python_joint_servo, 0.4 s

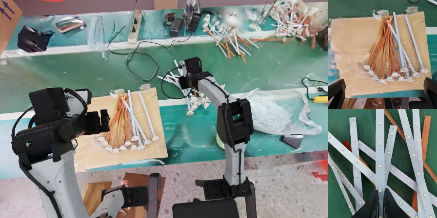R joints 12 132 102 -28 -1 -2, 552 -106 38, 51 13 -85, 25 -97 0, 9. L joints 13 76 98 -84 6 10, 269 272 307, 48 0 -88, 1 -100 1, 98. Camera 72 43 829, 38 -2 -93, -8 -100 -1
right.servo_j([0.215, 2.299, 1.776, -0.493, -0.012, -0.029])
right.gripper.move(0.009)
left.servo_j([0.220, 1.319, 1.706, -1.472, 0.111, 0.180])
left.gripper.move(0.098)

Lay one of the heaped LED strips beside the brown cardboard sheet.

right.servo_j([0.234, 2.067, 1.804, -0.748, -0.073, -0.126])
right.gripper.move(0.003)
